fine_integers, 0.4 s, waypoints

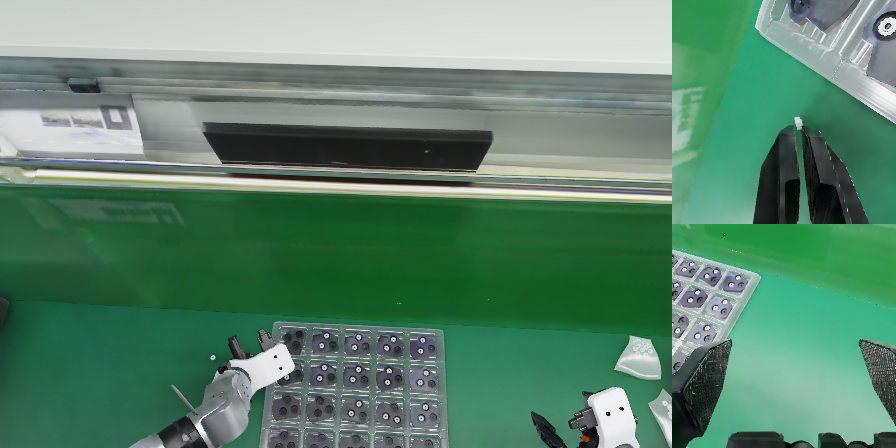R 229 -273 156, 72 35 -60, 38 -92 -8, 82. L 318 201 26, 57 1 -82, -74 -43 -52, 3. Camera 28 36 1013, 50 3 -87, 4 -100 -1
22932,-27330,15645,-25683,-4508,-12646,8220,31847,20128,2603,-23037,14475,-7109,345

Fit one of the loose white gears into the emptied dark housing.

22933,-27343,15651,-25691,-4508,-12651,8220,31347,20994,2250,-21770,14006,-7437,0
